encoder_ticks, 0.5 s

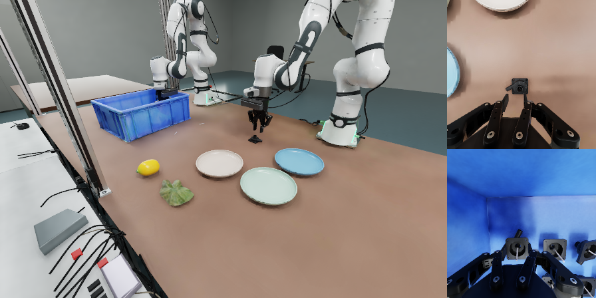R joints 39 8 -27 -155 11 161 -94, 395 -465 39, 0 0 -100, 100 9 0, 54. L joints -41 4 -11 -154 2 157 -50, 259 199 66, 0 -1 -100, -7 -100 1, 40. Camera 1082 696 479, -64 -59 -49, -67 74 0
2487,2136,1736,283,2178,3874,980,54,1582,2091,1920,300,2073,3835,1474,40

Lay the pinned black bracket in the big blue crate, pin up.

2473,2159,1746,299,2209,3876,958,13,1578,2115,1921,320,2085,3833,1449,40
